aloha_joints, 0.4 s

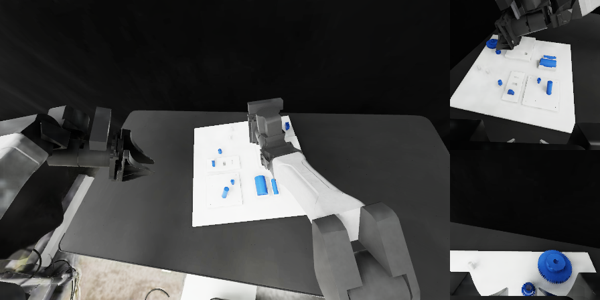R joints 20 137 104 9 6 4, 618 -38 59, 89 21 -41, 22 -98 -1, 37. L joints 16 108 100 -75 56 80, 389 243 177, 30 -78 -56, -93 -37 2, 31. Camera 188 -39 598, 53 17 -83, 13 -98 -12
[0.286, 1.885, 1.752, -1.313, 0.978, 1.399, 0.42, 0.352, 2.392, 1.812, 0.148, 0.113, 0.070, 0.50]

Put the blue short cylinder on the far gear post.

[0.286, 1.885, 1.752, -1.313, 0.978, 1.399, 0.43, 0.343, 2.401, 1.814, 0.157, 0.121, 0.073, 0.50]
